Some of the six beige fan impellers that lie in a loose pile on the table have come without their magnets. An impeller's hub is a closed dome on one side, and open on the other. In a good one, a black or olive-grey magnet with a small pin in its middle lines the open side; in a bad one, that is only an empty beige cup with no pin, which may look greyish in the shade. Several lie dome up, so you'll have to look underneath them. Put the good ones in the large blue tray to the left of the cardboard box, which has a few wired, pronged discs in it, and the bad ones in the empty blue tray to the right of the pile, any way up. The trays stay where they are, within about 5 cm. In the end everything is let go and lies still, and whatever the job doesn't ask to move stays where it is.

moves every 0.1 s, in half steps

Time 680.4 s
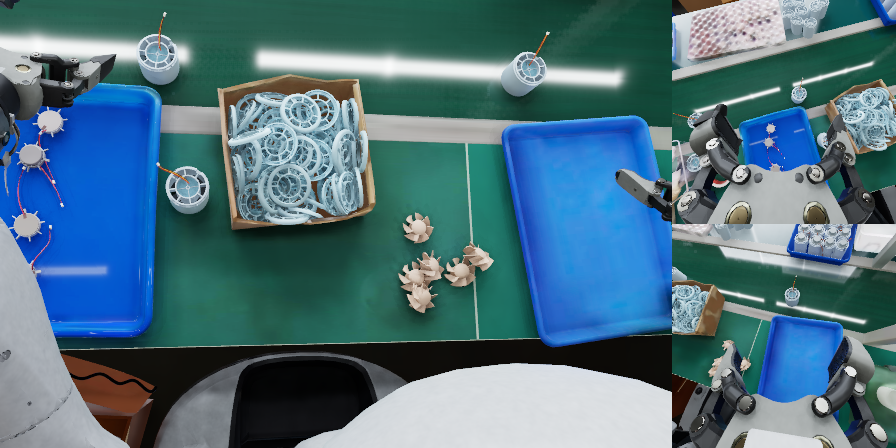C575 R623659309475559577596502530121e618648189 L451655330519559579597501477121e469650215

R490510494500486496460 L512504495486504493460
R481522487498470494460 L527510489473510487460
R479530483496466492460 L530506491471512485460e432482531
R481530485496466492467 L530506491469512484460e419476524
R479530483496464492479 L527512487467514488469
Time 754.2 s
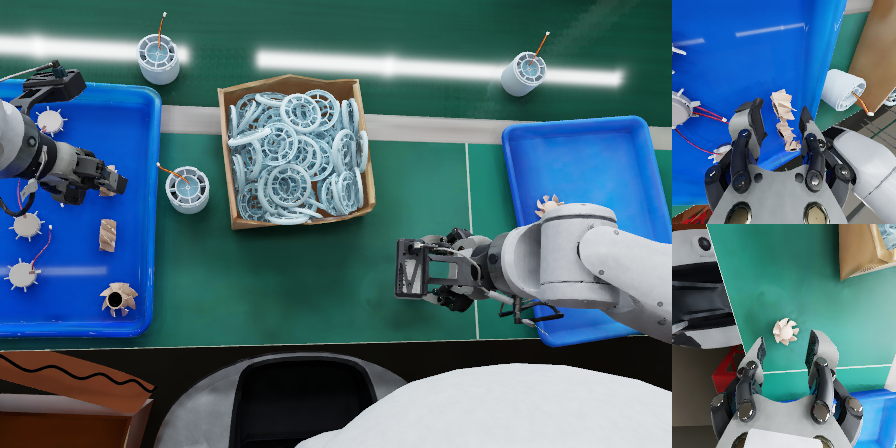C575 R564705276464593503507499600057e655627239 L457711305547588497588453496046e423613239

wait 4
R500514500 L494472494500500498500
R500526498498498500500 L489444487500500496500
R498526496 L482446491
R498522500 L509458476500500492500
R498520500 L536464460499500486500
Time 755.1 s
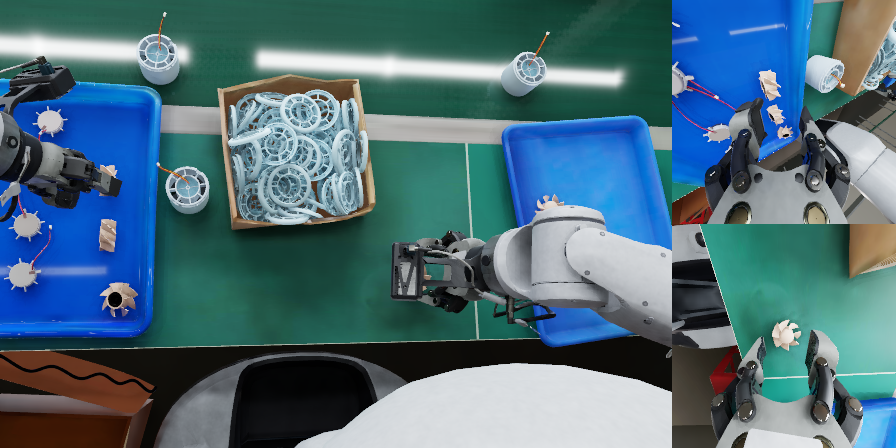C575 R564710276464593502506500600057e654628239 L457702301550587497586450496046e419608235

R498518498 L536470460499500488500
R498516498 L544482468498500490500
R498516500 L557490471499500488500
R498516500 L564494469499500486500
R498514500 L560492469501500488500
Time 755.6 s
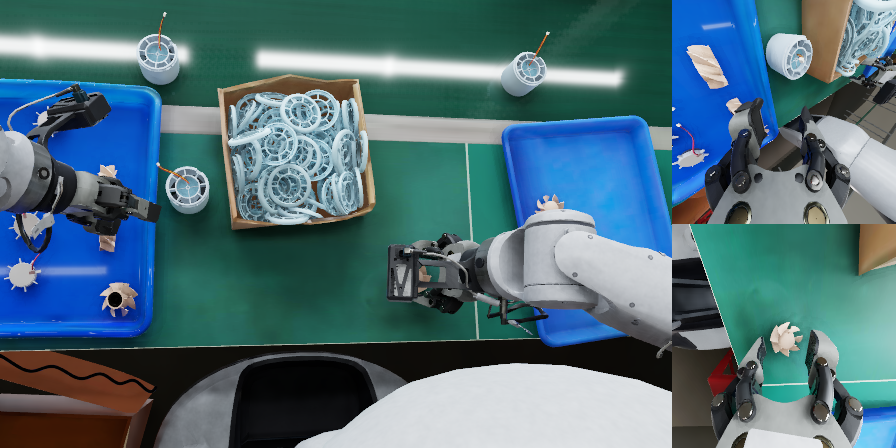C575 R564714276464593502506500600057e653630238 L472697292560580497580440497046e416606229

R498514500 L562490469499500488500
R498514500 L561490471499500486500e503514484
R498508500498500500460 L561486475499500486500e503514484
R498502500498500500460 L565478477499500486500
R500500502500500502460 L561476481501500488500
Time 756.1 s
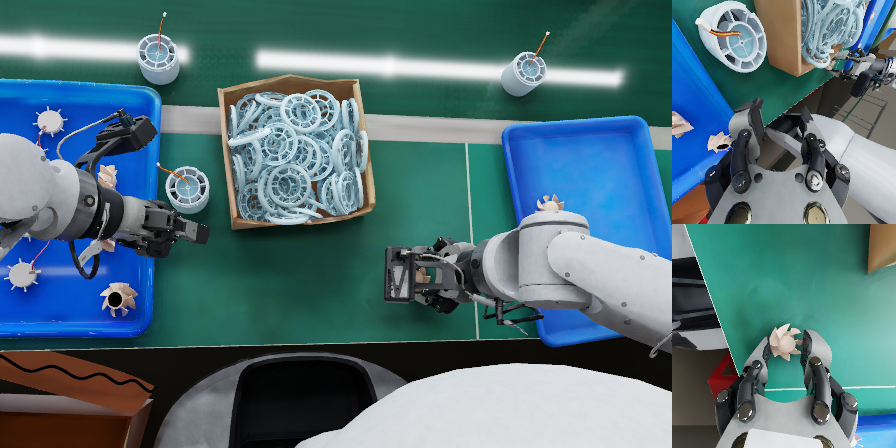C575 R564716275464593501506501600041e652630238 L488694285569572496572431497046e416608226

R500498502502500502460 L557470483501500488500
R502500502500502500460 L559464483499502486500
R500500500500502500460 L555464485499502486500
L557462487501500486500
L559460487501500486500
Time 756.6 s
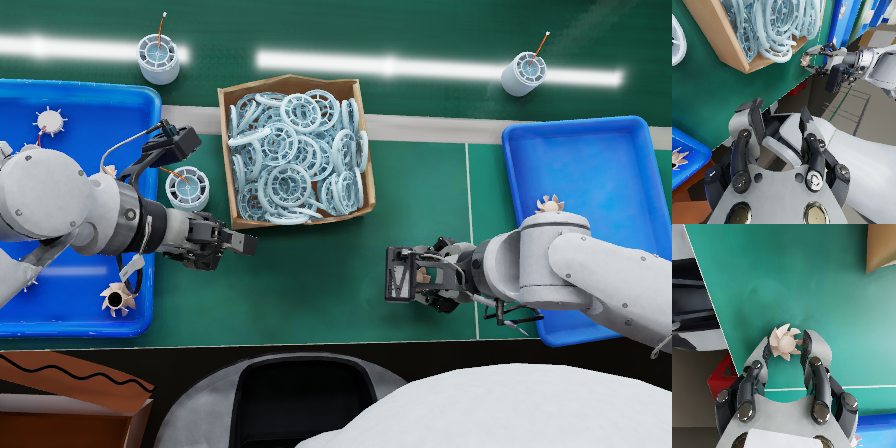C575 R564716275464593502506501600041e652630238 L502685281577564495564423497046e416608225

L553462489501500488500
L532476496500500492500
L526478495500500494500
L528478495498500494500
L528478495500500494500e504512494
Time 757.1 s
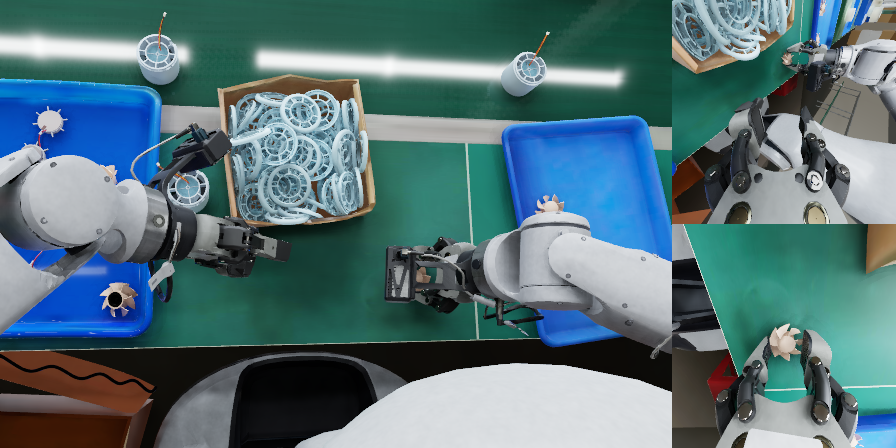C575 R564716275464593502506501600041e652630238 L511679279581559495559419498046e416609225

L522484497500500494500e504512494
L518486497
L514488499500500496500
L512488499
L510490500
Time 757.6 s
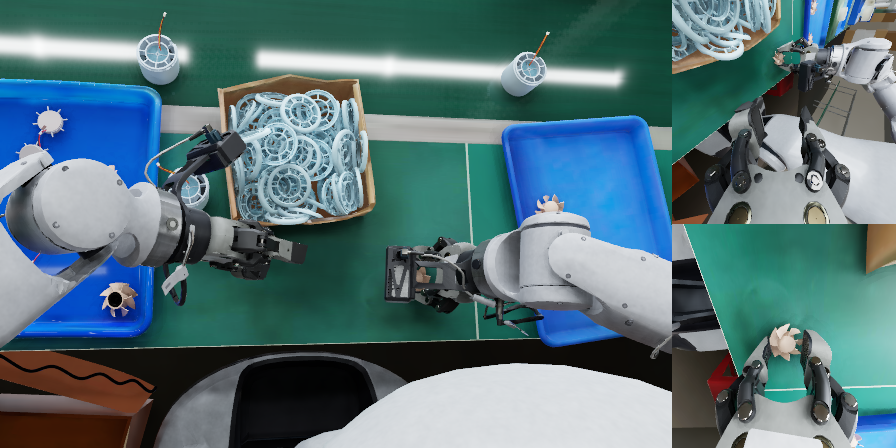C575 R564716275464593502506501600041e652630238 L515677278582556495556417498046e417610224

L510492500500500496500
L510492500
L510492500
L506494500
L502496502
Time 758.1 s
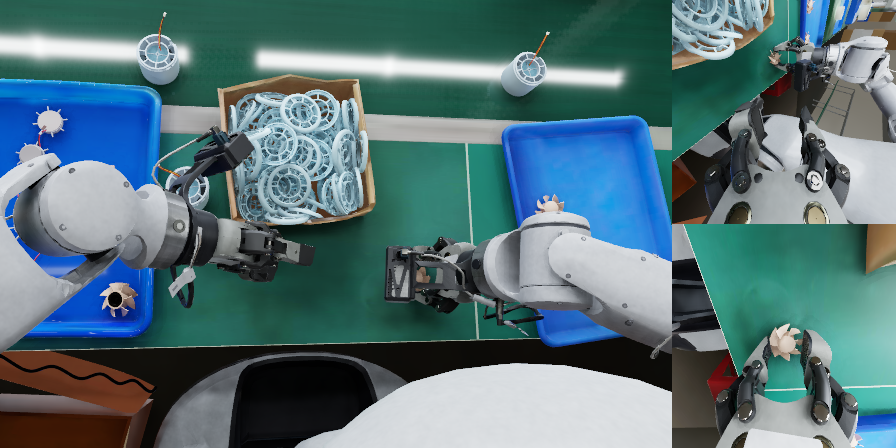C575 R564716275464593502506501600041e652630238 L517675277583555495555417498046e417611224

L500498504
L500498504
L500498504
L500498504
L500498504
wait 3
R498472502502500508490
R496444502501502518490
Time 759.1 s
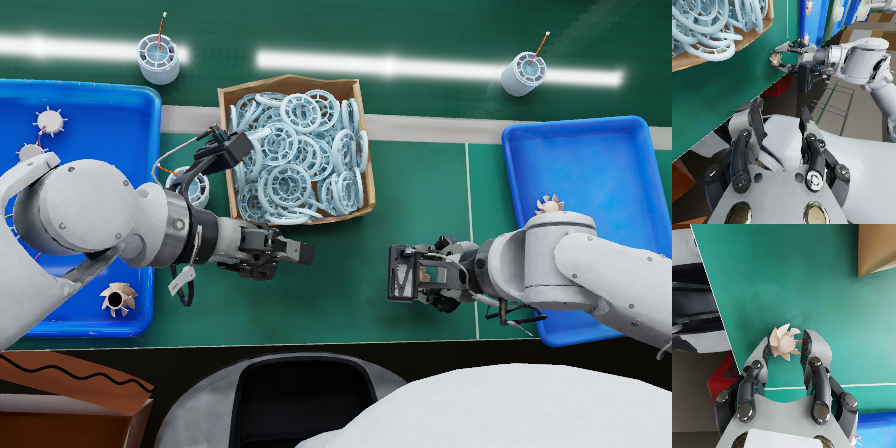C575 R563713276459591502507500600041e654629237 L517675277583555495555416498046e417611224

R494438502503504522490
R494444502505504524490
R488448499505504528490
R488454501505504530490
R484460501504504532490
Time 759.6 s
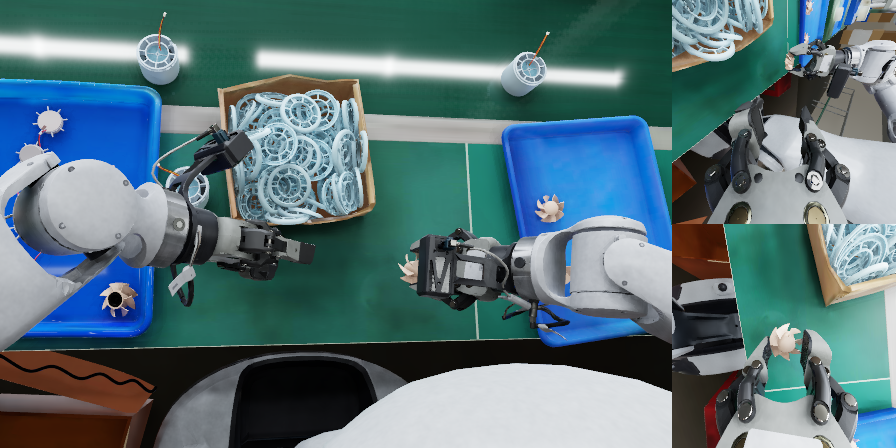C575 R558698277437577508511498599041e661621233 L517675277583555495555416498046e417611224

R480464501504506534490
R478464501504506536490
R480466501504506536490
R480468503504506534490
R480468503502506534490e497512478
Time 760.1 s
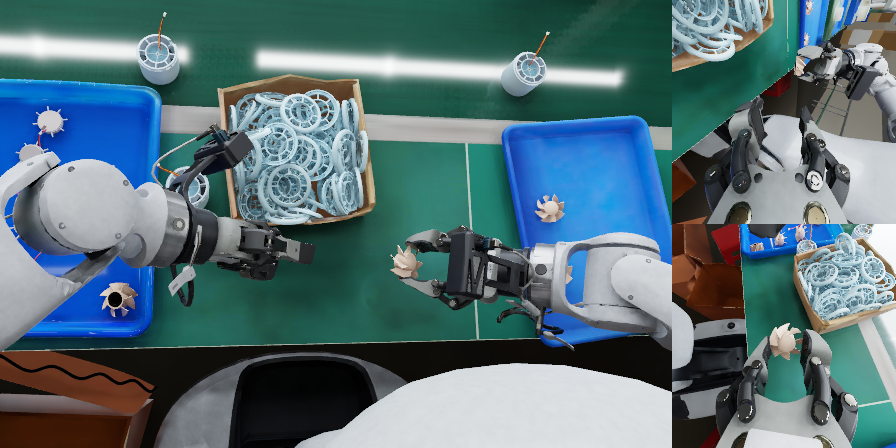C575 R551687278415550515516498599041e663619228 L517675277583555495555416498046e417611224

R478466503502506536490e493518480
R474466501504506538490
R474466501504504536490
R474466503504504536490
R484482501501504522490
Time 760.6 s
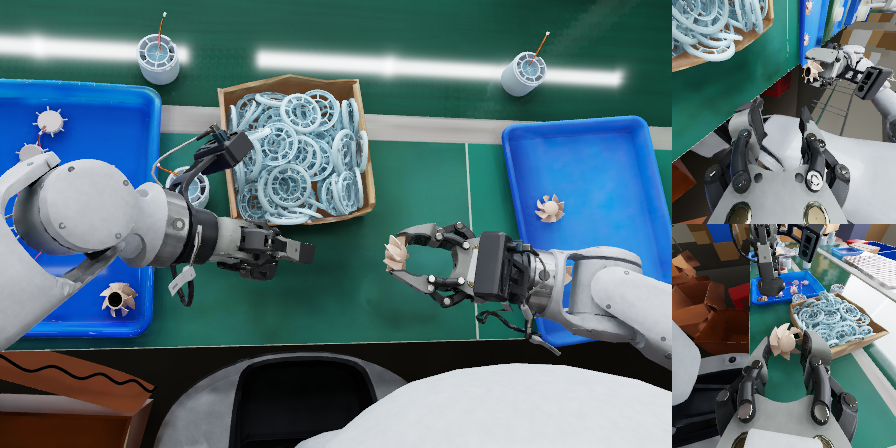C575 R545677279404520520521499598041e661624225 L517675277583555495555416498046e417611224

R494500500
hold
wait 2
R474506497499494484490
R448510493495488470490
R430496495497486470490
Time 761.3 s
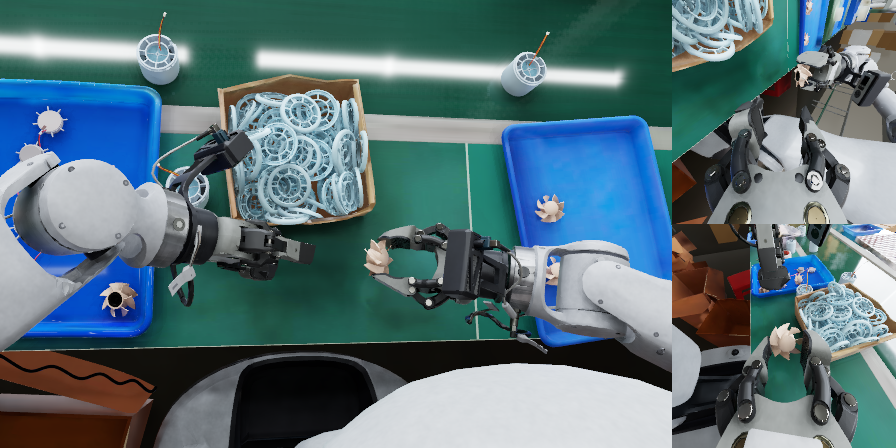C575 R539681278407534516517500599041e658627228 L517675277583555495555416498046e417611224

R428496497497486470490
R428496495497486470490
R428492495497486470490
R436486499499490478490
R444478501500494490490e449534528
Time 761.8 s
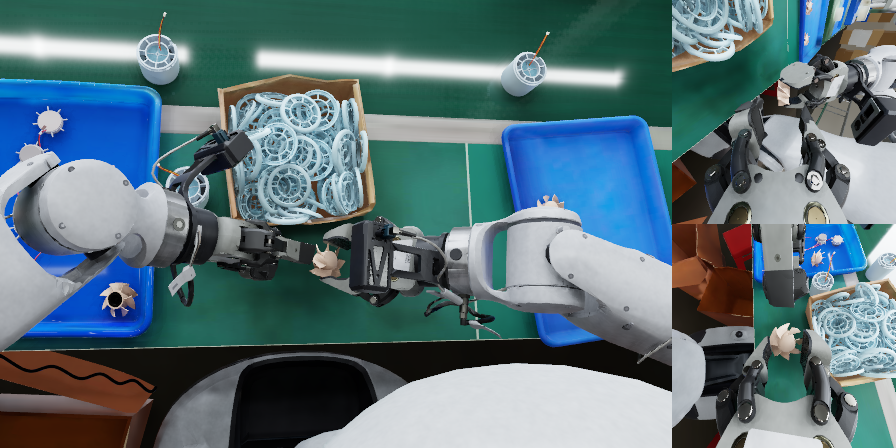C575 R525682276418557506508501600041e647635237 L517675277583555495555416498046e417611224

R456476502e461526514
R462474502
R478484501
R482486503
R484488503
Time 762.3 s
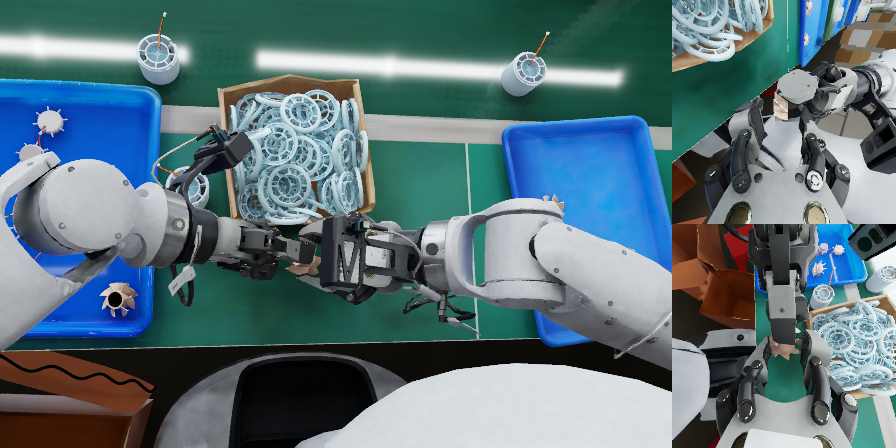C575 R518679277419559505507501600041e641639240 L517675277583555495555416498046e417611224

R484486501
R488490501
R490492502
R490492502
R490492502
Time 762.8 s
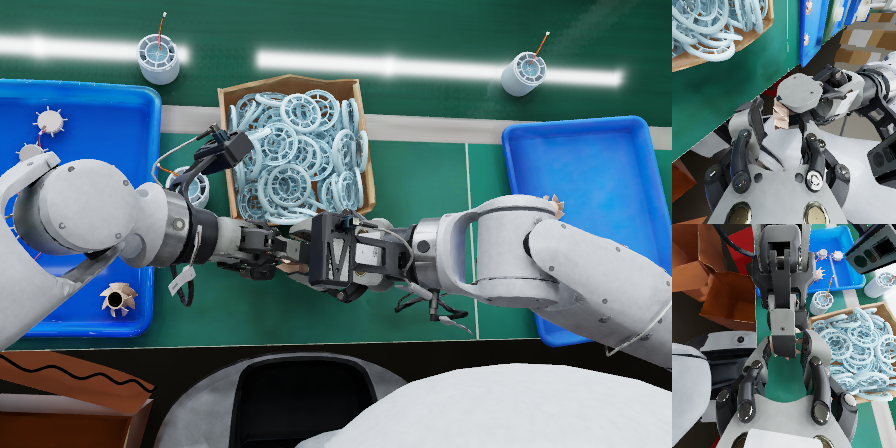C575 R515676277419558505506501600041e638641241 L517675277583555495555416498046e417611224

R490492502
R490492502
R494496502 L500500500500500500460
L500500500500500500460
L500500500500500500467
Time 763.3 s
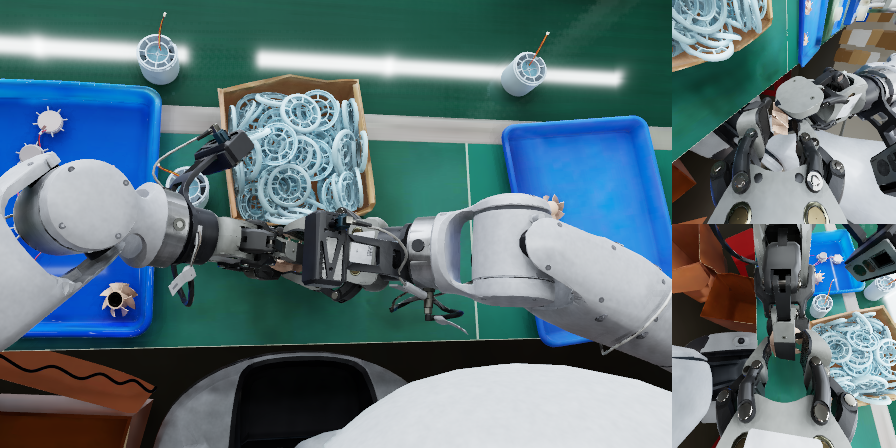C575 R513675277419558505506501600041e637641242 L517675277584555495554416498027e417611224

L500500500500500500474
L500500500500500500474
L500500500500500500474
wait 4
R502500500502500500518
R502500500502500500518
R500500500500500500515
hold
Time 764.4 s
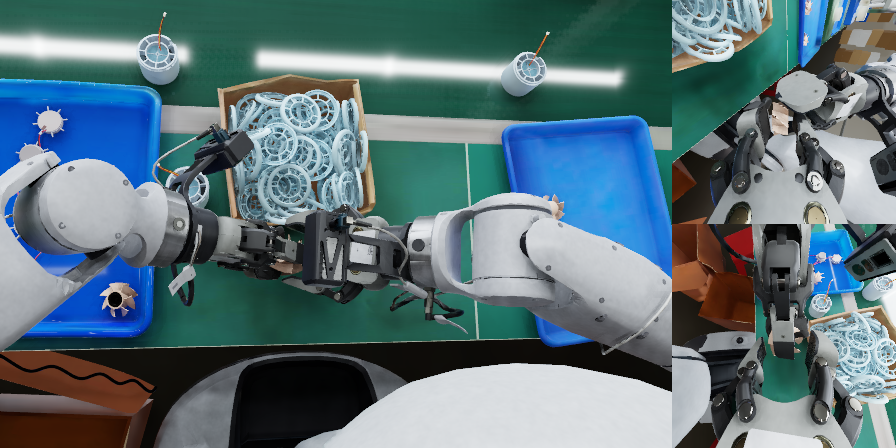C575 R513675277419559505506500600057e637641242 L517675278584555495555416498027e417610224

hold
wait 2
R508502498 L472492509500500502490
R516506499 L445484517500500504490
R518506499 L441484525502498506490
R516506497 L448500536502498510490
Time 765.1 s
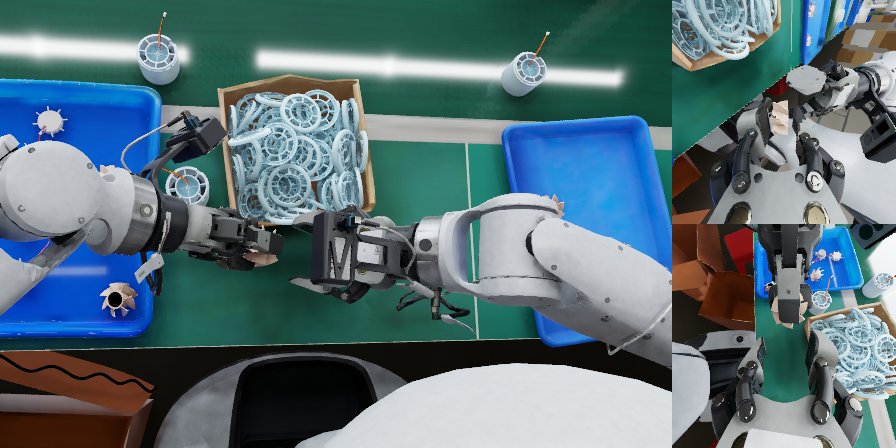C575 R515676277419559505506500600057e639640242 L509673280583556494556417498027e415607224

R516506497 L448512544501500514490
R516506497 L450516550503500514490
R518506497 L451516552503500512490
R518506497 L449518552503498514490
R518508497 L449518552503498514490
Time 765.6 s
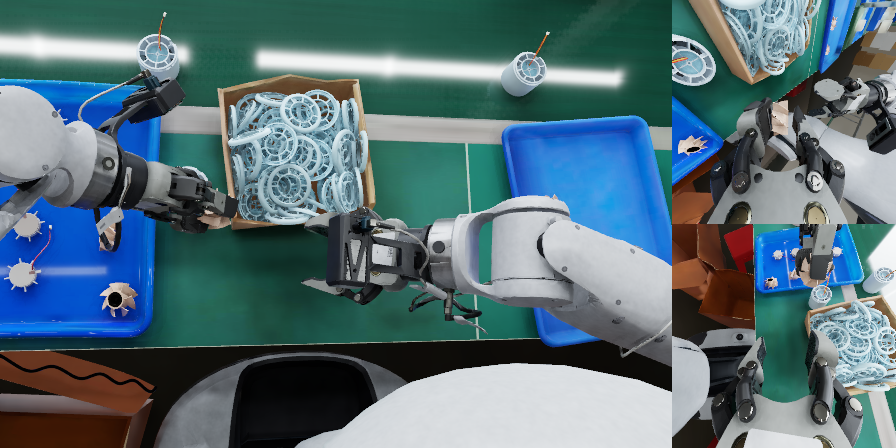C575 R519677277419558505506500600057e642638240 L495678292574567495567426497027e417608228

R518504497 L450518550501500514490
R518498497 L449520552501500514490
R518496499 L452518550501500514490
R518498499 L452518550501500514490
R518498499 L451520552503500514490
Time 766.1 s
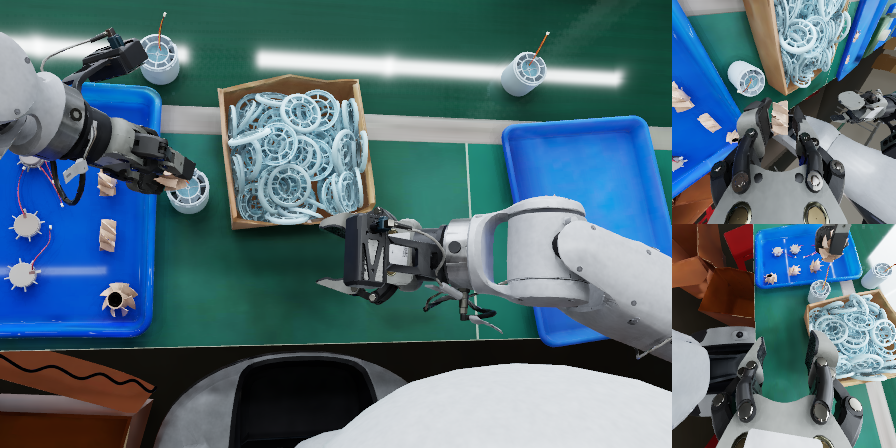C575 R523677277419558505506500600057e646636239 L481683304565576495576435497027e420610235

R518498497 L452520550503498512490
R518496497 L452520548501498512490
R518496497 L450522548501500514490
R516498499 L456520548501500514490
R518496497 L458530544501500512490
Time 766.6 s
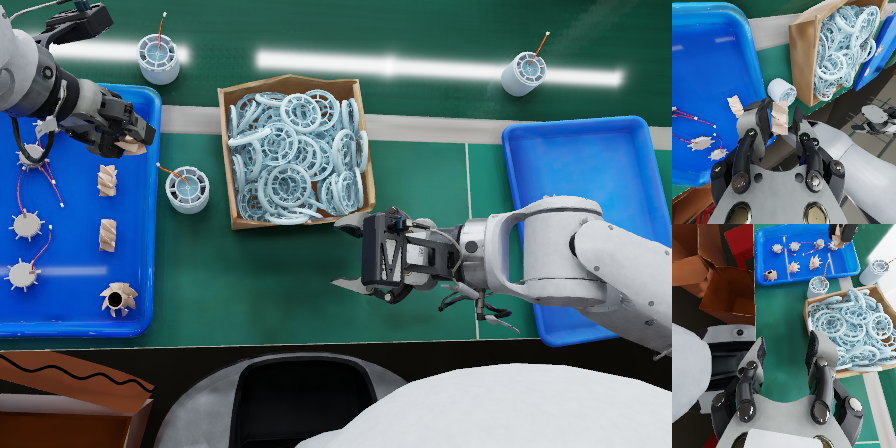C575 R527676277419558505506500600057e649634237 L469689316555583497583445496027e424612244

R520492497 L458538542501500512490
R518492499 L466534530500500510490
R518492499 L475540527500500508490
R518492497 L479550523502500506490
R516492497 L483546519500498506490
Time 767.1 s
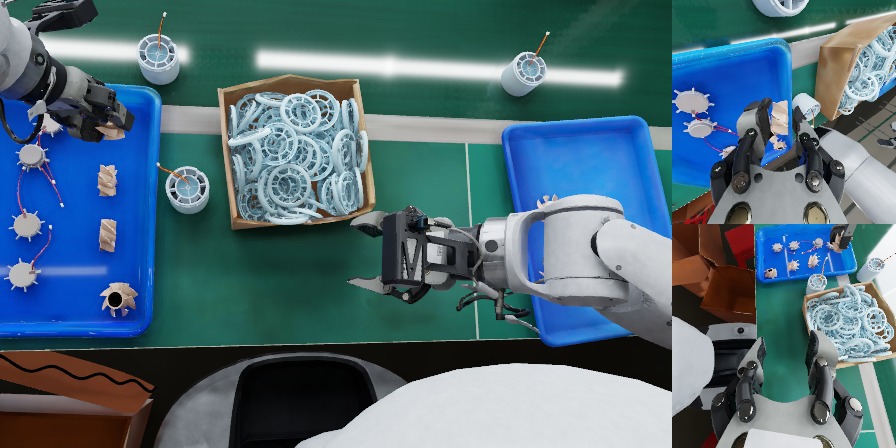C575 R532674277419558505506500600057e652631236 L461700323549587497587451496027e432615252

R514494499 L487538511
R512494499 L494532508
R508496498e502500490 L496530504
R506496496e500502490 L498524504
R504498496 L498520504
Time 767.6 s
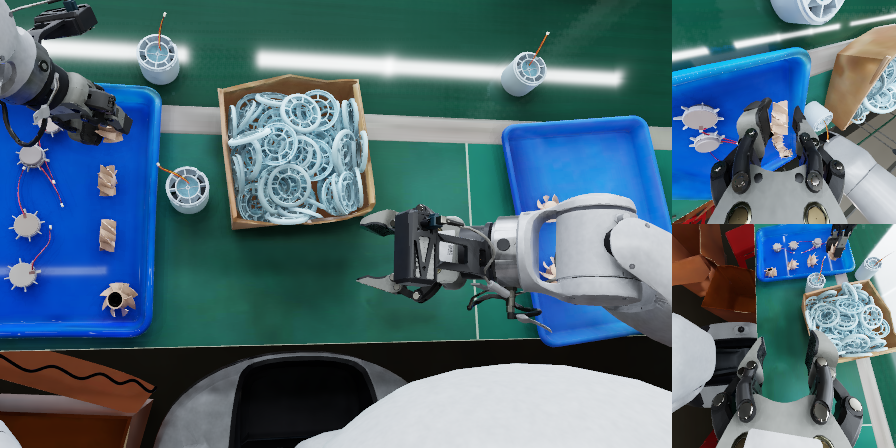C575 R534673277419558505506500600057e654630235 L460707324548588497588452497027e437617256

R504498496 L498516502
R504500498 L498512502e504494510
R504500498 L498510502e504492510
R504498498 L496512502
R504498498 L498512502
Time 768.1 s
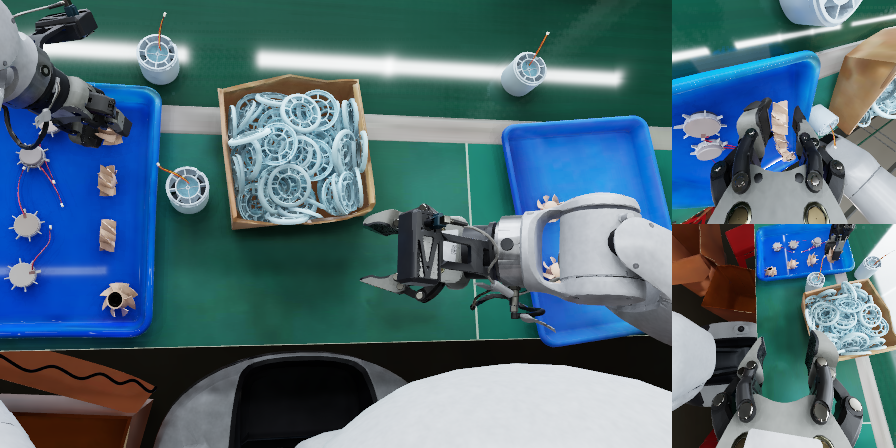C575 R535673278419559505506500600057e654629234 L459711324548588497588452497027e439617258

R502498496 L500508502502502502490
R502500496 L498504502502502502520
L500500500500500500520
L500500500500500500516
hold
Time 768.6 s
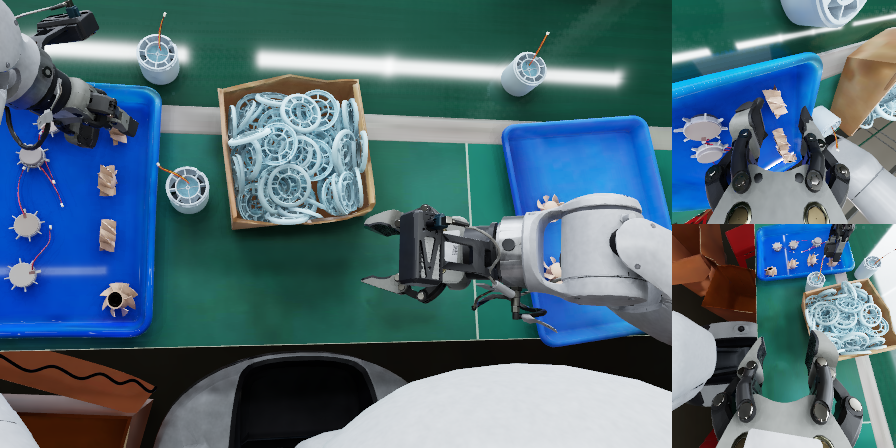C575 R535672277419558505506500600057e655629234 L459711325547588497588453496045e439617259

hold
hold
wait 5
L492468502
L486436501
L480420505
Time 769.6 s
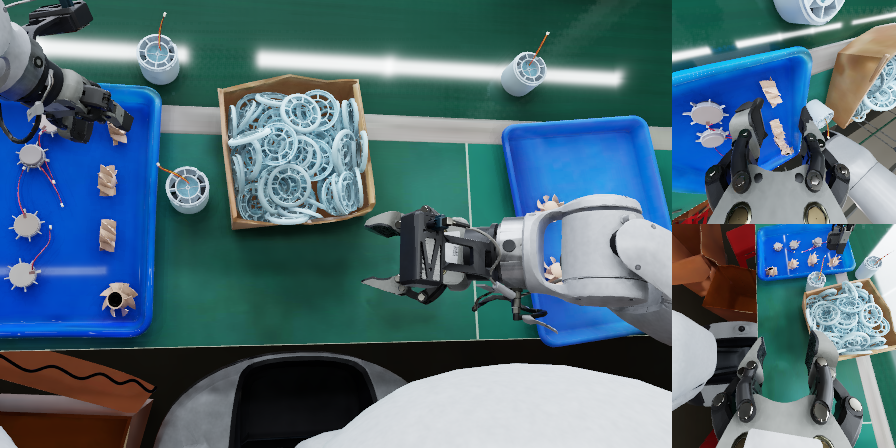C575 R535672277419558505506501600057e655629234 L458704324547588497588453496045e435614256

L482420505
L484420503
L484418503
L490450504
L496482504
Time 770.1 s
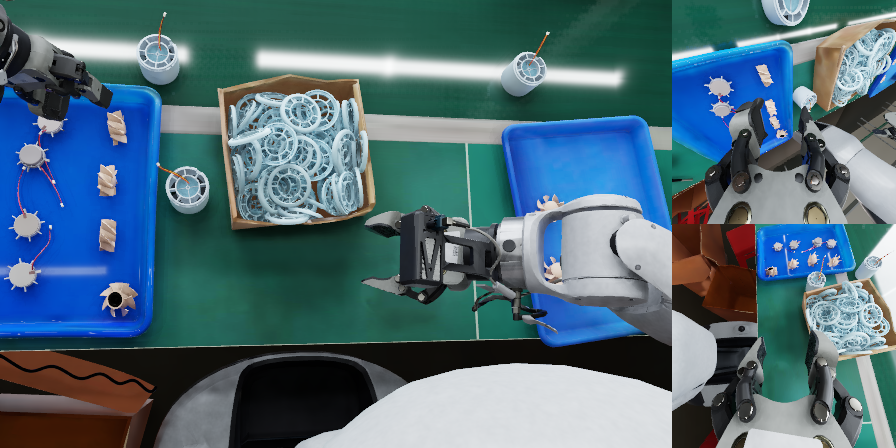C575 R535672277419558505506501600057e655629234 L455688325547588497588453495045e427608252

hold
hold
hold
hold
hold
